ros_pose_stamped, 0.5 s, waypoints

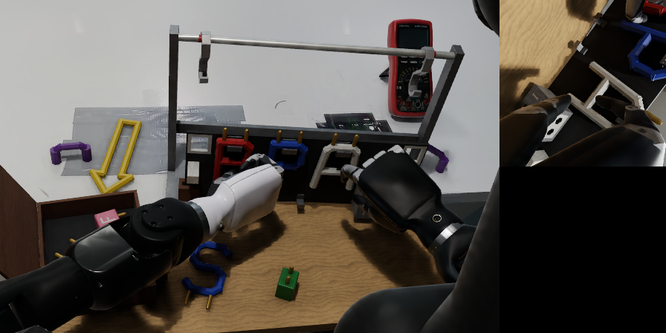R 447 -88 104, 68 25 -69, 49 55 68, 24, tips -6 89 168, -6 138 177, -16 96 119, -34 97 119, -51 98 109. L 511 50 78, 96 -11 -24, -11 -99 0, 23, tips -14 95 169, -15 144 176, 1 103 122, 22 107 121, 38 110 118. Camera -115 202 719, 70 -17 -70, -14 -98 10
right_pose: {position: {x: 0.4472, y: -0.0880, z: 0.1037}, orientation: {x: 0.384, y: 0.836, z: 0.277, w: 0.279}}
right_gripper: {position: 0.0242}
right_thumb: {thumb_x: -0.0055, thumb_y: 0.0888, thumb_z: 0.1683}
right_index: {index_x: -0.0058, index_y: 0.1376, index_z: 0.1767}
right_middle: {middle_x: -0.0163, middle_y: 0.0965, middle_z: 0.1191}
right_ring: {ring_x: -0.0339, ring_y: 0.0972, ring_z: 0.1187}
right_little: {little_x: -0.0507, little_y: 0.0976, little_z: 0.1086}
left_pose: {position: {x: 0.5112, y: 0.0503, z: 0.0783}, orientation: {x: 0.787, y: -0.044, z: 0.615, w: 0.033}}
left_gripper: {position: 0.0233}
left_thumb: {thumb_x: -0.0137, thumb_y: 0.0949, thumb_z: 0.1695}
left_index: {index_x: -0.0146, index_y: 0.1443, index_z: 0.1764}
left_middle: {middle_x: 0.0011, middle_y: 0.1033, middle_z: 0.1217}
left_ring: {ring_x: 0.0218, ring_y: 0.1067, ring_z: 0.1208}
left_little: {little_x: 0.0376, little_y: 0.1096, little_z: 0.1176}

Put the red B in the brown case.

right_pose: {position: {x: 0.4472, y: -0.0881, z: 0.1036}, orientation: {x: 0.384, y: 0.836, z: 0.277, w: 0.278}}
right_gripper: {position: 0.0290}
right_thumb: {thumb_x: -0.0056, thumb_y: 0.0897, thumb_z: 0.1680}
right_index: {index_x: -0.0058, index_y: 0.1375, index_z: 0.1767}
left_pose: {position: {x: 0.5114, y: 0.0502, z: 0.0781}, orientation: {x: 0.787, y: -0.044, z: 0.614, w: 0.034}}
left_gripper: {position: 0.0000}
left_thumb: {thumb_x: -0.0132, thumb_y: 0.0999, thumb_z: 0.1680}
left_index: {index_x: -0.0142, index_y: 0.1386, index_z: 0.1750}
